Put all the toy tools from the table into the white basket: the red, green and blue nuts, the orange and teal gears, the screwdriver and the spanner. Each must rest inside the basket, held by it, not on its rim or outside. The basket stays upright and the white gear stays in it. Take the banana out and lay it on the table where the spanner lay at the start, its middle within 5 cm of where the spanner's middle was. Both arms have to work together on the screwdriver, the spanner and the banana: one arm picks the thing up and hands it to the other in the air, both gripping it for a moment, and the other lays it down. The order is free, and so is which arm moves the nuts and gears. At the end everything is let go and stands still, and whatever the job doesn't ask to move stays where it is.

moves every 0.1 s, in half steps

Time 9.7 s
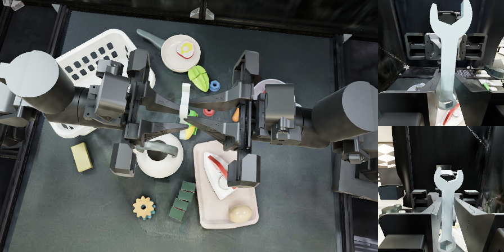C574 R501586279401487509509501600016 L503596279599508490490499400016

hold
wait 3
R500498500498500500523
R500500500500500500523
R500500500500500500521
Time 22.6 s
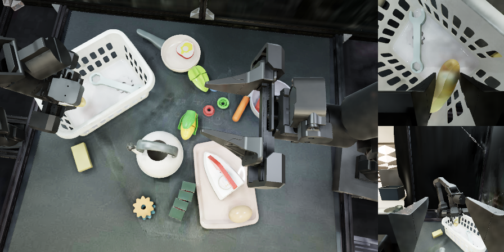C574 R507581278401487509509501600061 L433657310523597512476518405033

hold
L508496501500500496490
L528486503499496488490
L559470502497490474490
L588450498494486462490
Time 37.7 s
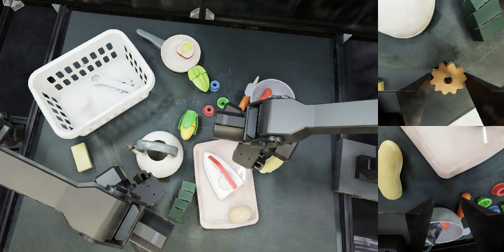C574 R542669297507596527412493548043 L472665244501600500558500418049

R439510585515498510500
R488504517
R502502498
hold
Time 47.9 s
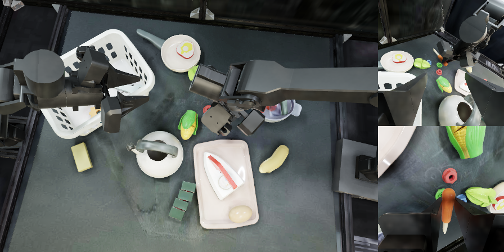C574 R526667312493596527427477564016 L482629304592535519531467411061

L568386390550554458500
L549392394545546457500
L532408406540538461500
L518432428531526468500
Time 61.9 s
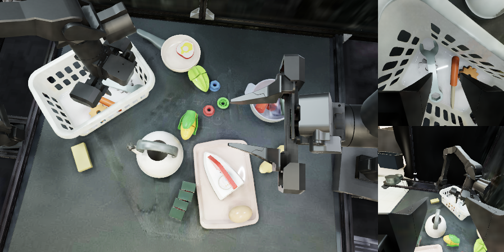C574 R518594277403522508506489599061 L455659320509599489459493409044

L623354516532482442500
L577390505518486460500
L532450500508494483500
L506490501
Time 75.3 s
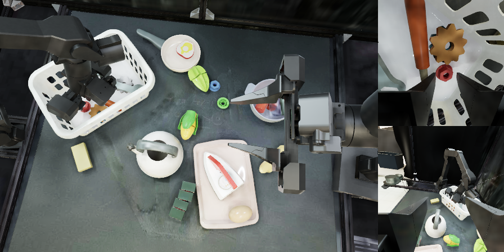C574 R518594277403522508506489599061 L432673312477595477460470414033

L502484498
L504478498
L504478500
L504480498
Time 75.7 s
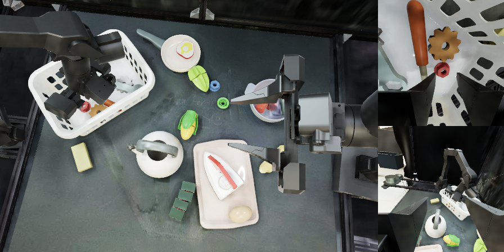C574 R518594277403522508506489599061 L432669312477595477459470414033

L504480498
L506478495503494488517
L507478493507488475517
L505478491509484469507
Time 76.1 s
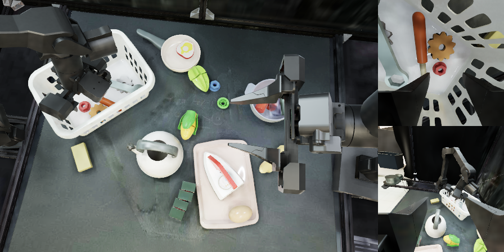C574 R518594277403522508506489599061 L433665311488597480461477411051

L507478493509484469500
L507478493509486469500
L505478493509486469500
L505478493509484469500
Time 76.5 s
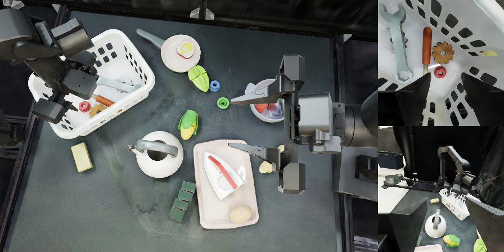C574 R518594277403522508506489599061 L435660310512598486467491406049

L507478493509484469500
L507478491509484469500
L505478491508486467500
L505476491508486467500
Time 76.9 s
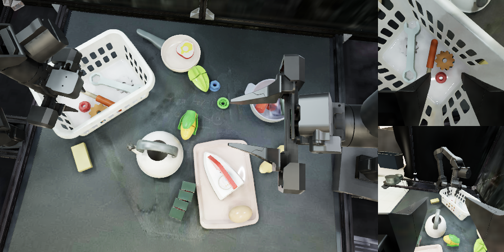C574 R518594277403522508506489599061 L436656308535594495476503403049

L507476493509486469500
L506486497504490481500
L500496500501496494500
hold
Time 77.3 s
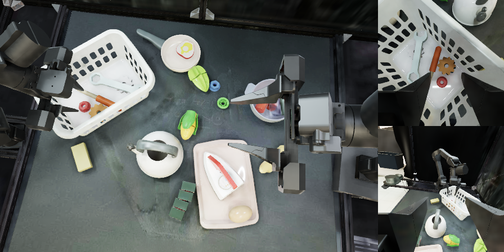C574 R518594277403522508506489599061 L437653308545589500483508402049

hold
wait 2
L504498500
L515490504
L531482511
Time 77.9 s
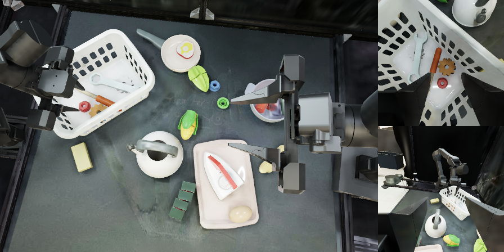C574 R518594277403522508506489599061 L439652308545589499482508402049

L548474517498500498500
L563468521
L579464523498498496500
L593468524
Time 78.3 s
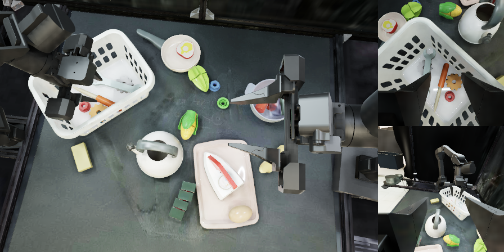C574 R518594277403522508506489599061 L452646312546589498483507402049

L606472526496498496500
L618480527
L627490524496498496500
L635502519
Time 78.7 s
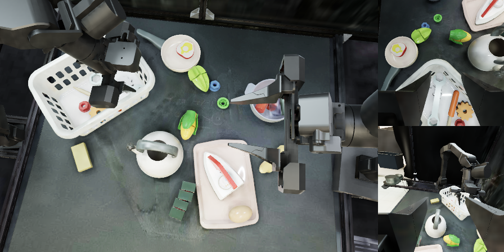C574 R518594277403522508506489599061 L473644317547588497483506402049

L637514515496498496500
L636526511496498496500
L631538505496498496500
L625548498496500496500
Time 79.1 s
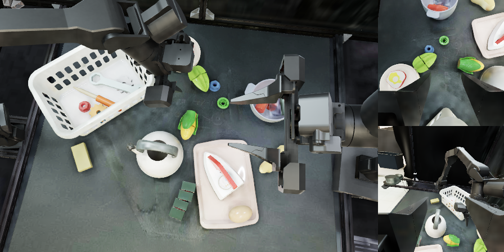C574 R518594277403522508506489599061 L503651319549587495485503401049

L614554493496500498500
L601558489496498498500
L587556488496498498500
L573554488
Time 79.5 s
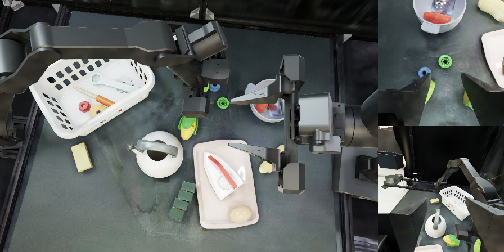C574 R518594277403522508506489599061 L520662317550587493485500401049

L557546488498500498500
L541534487
L523520491
L510506497
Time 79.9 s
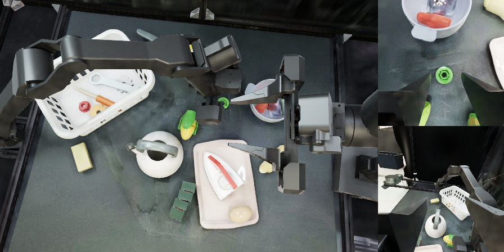C574 R518594277403522508506489599061 L529670314550586492485499401049

hold
hold
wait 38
L500508502
L502514500500496500500
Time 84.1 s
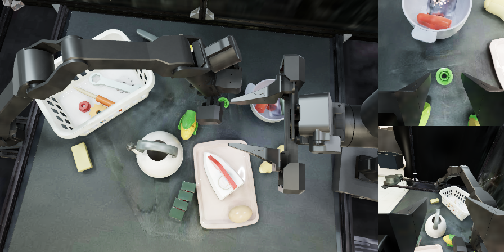C574 R518594277403522508506489599061 L529670314550586492486499401049

L500522500
L500520502502496502500
L500516500
L502514500
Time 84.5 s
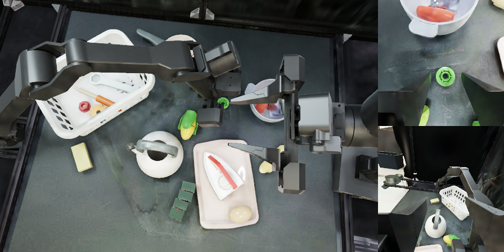C574 R518594277403522508506489599061 L529673315550586495488501401049

L502516500
L502516502
L500512502
L500510500
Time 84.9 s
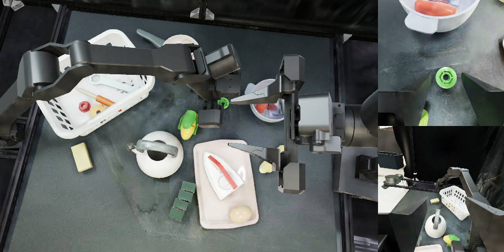C574 R518594277403522508506489599061 L530676315550587495488501401049

L500506500500500500464
L500504500500500500464
L500502500500500500478
L500500500500500500485
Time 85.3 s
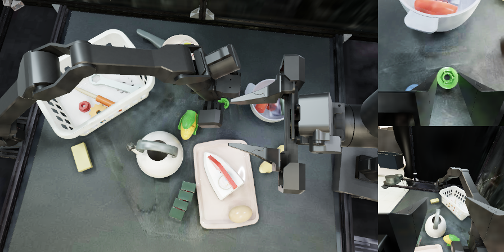C574 R518594277403522508506489599061 L530676315550586495488501401029

L500500500500500500485
L500500500500500500485
L496494498
L494488499
L494484499
L494482501
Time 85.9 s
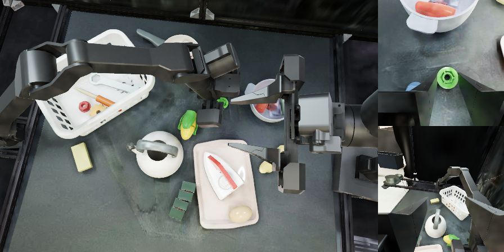C574 R518594277403522508506489599061 L529675315550587495488501401029

L494482501505506489490
L494480501508510481490
L494482497511512477490
L494480497511512477490
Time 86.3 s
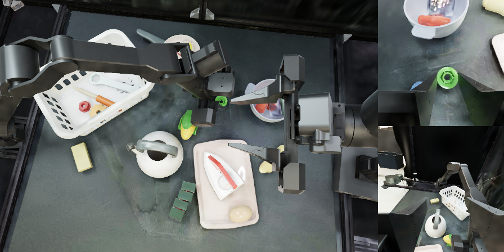C574 R518594277403522508506489599061 L528671315560580496483508402029

L496490498506508485490
L500498500
hold
hold
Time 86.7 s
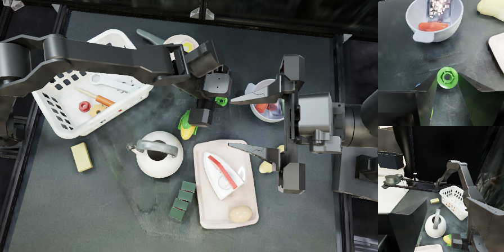C574 R518594277403522508506489599061 L528670315563577496480511403029

hold
hold
L492492503502502502490
L471472509509506505490
L440446519517512506490
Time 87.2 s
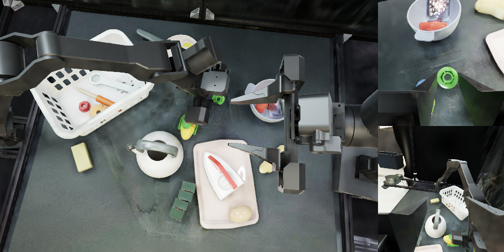C574 R518594277403522508506489599061 L524666315562579496477513404029

L410426526525520509490
L385414529530524513490
L364416523532528517490
L353420516532530517490
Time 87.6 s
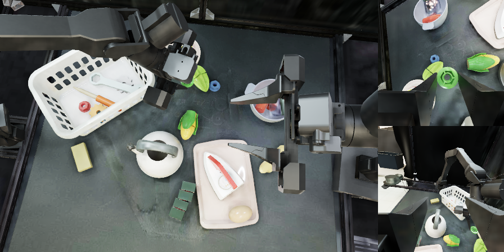C574 R518594277403522508506489599061 L504651320556583501462527412029

L348434507530530519490
L355446498526530517490
L373462494522526516490
L399476493517520512490
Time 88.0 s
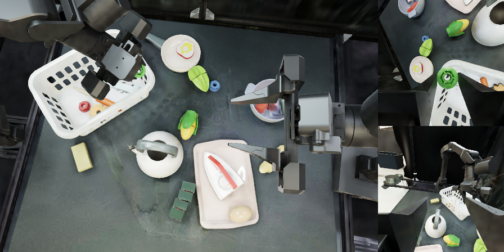C574 R518594277403522508506489599061 L473638321546589506439536429029

L439488495511512507490
L476496499504506504490
L496498498
hold
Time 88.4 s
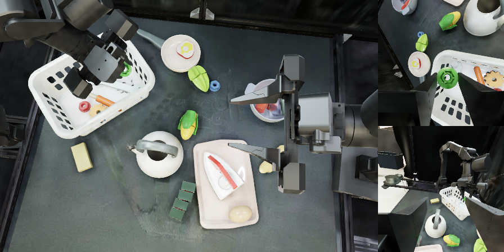C574 R518594277403522508506489599061 L468637320544589507436537433029

hold
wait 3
L489536525503498510490
L454620578508492531490
L411684607508492549490
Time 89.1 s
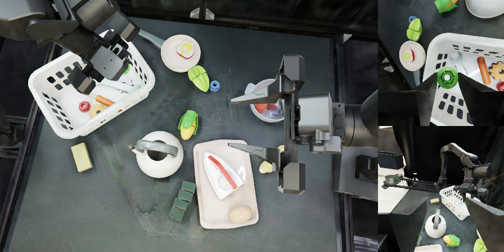C574 R518594277403522508506489599061 L462651330532594511433530432029

L409658583503494544490
L450572536500498522490
L489514505
hold
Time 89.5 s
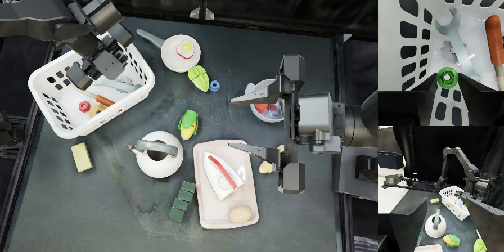C574 R518594277403522508506489599061 L453666337518598512430521431029

hold
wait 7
L500508504509508493490
L501518510519514486490
L501522512524518483490
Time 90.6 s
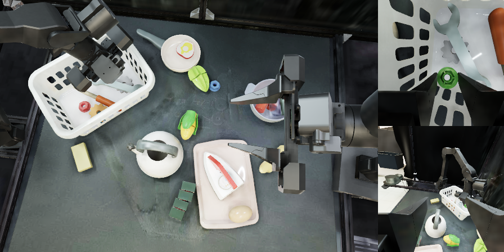C574 R518594277403522508506489599061 L453668338525595518428530438029

L501520512526518483490
L501518510515512490490
L499516506506504497490
L501514508
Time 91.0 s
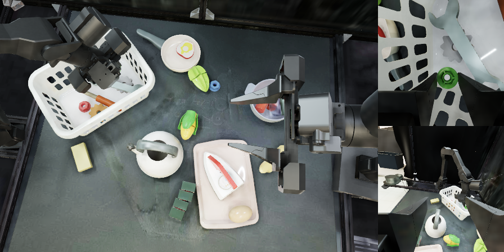C574 R518594277403522508506489599061 L453671339532592525426540446029

L501518506
L500512502
hold
L500500500498500500516
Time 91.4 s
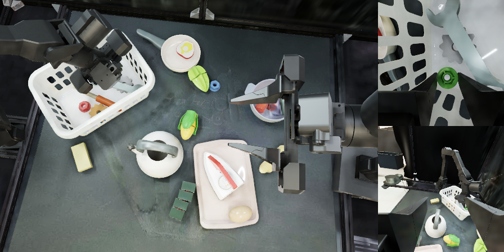C574 R518594277403522508506489599061 L453673340532592525426540446029

L500500500498500500516
L500498502500500500513
hold
hold
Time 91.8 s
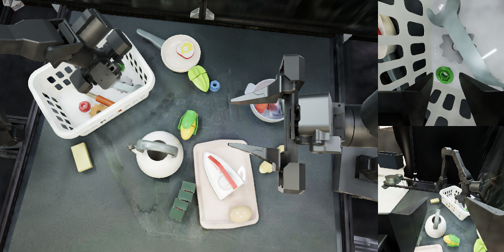C574 R518594277403522508506489599061 L453673340532592524426540446042

hold
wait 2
L500488500
L502476500
L500472500
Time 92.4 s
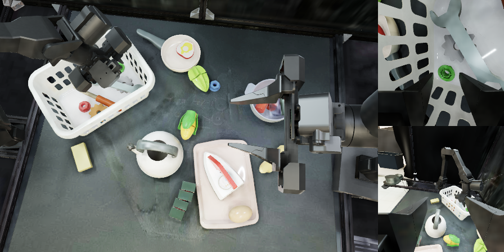C574 R518594277403522508506489599061 L453670340531592524426540446042

L502474500494490499500
L504476500486482500500
L506474501484478500500
L504474502484478500500
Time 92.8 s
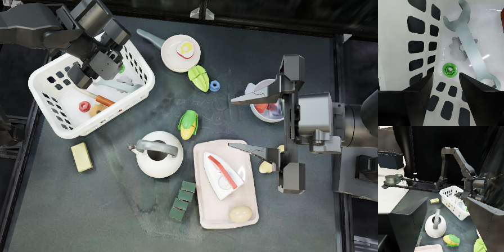C574 R518594277403522508506489599061 L454665340529594520433535435042

L504476502484478500500
L504476500482478498500
L504476500482478500500
L504476502484478500500
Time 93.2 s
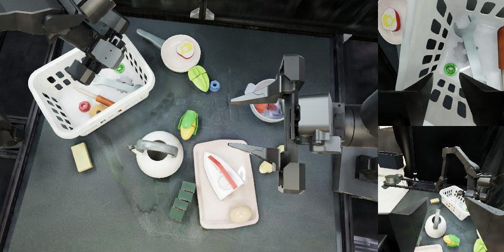C574 R518594277403522508506489599061 L455660341526596514444527421042

L506474501484478500500
L506476499482478500500
L506474499482478500500
L504476500484478500500
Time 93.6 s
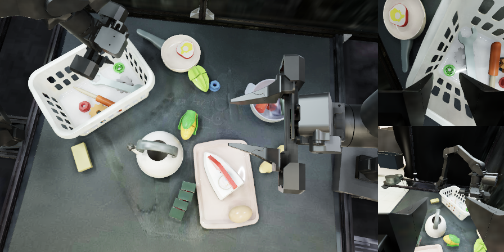C574 R518594277403522508506489599061 L456655341524597507457517411042

L504476502484476500500
L504476502484476500500
L506474501482478498500
L506474499482478498500
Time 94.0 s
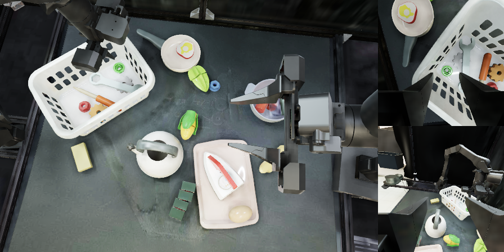C574 R518594277403522508506489599061 L457651341524597501470508405042

L506476499484478500500
L504476502484478500500
L504476502484478500500
L504476500484478500500
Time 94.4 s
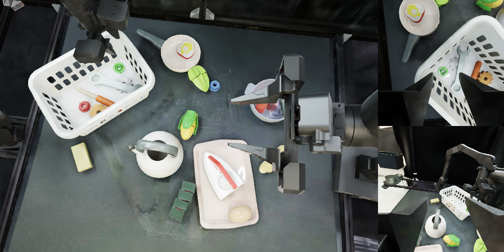C574 R518594277403522508506489599061 L459645341525597493487496401042

L506476499482478500500
L506474499482478500500
L506474501484476500500
L506476501484478500500
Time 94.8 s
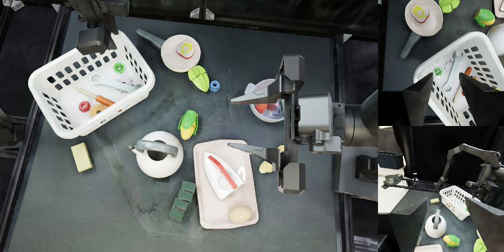C574 R518594277403522508506489599061 L460640341526595486503484401042

L502486502490486499500
L500494500496496500500
hold
hold
